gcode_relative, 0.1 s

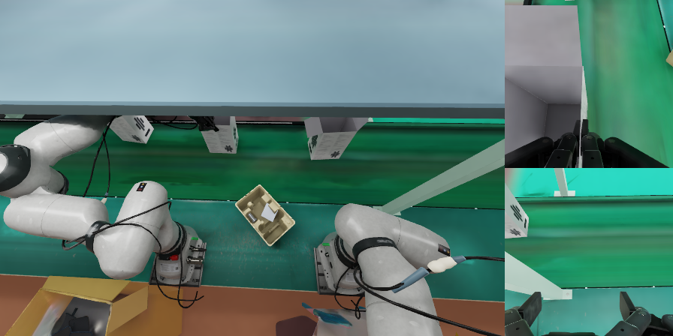R 134 -687 408, 51 -3 -86, -2 -100 2, 89. L 469 210 202, -2 -48 -88, -100 2 1, 4. Camera -100 -7 901, 47 5 -88, 5 -100 -4

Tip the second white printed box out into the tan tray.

T2 G91 G1 X0.2 Y-1.7 Z4.3 A-0.7 B-0.1 C0.0 S40.1
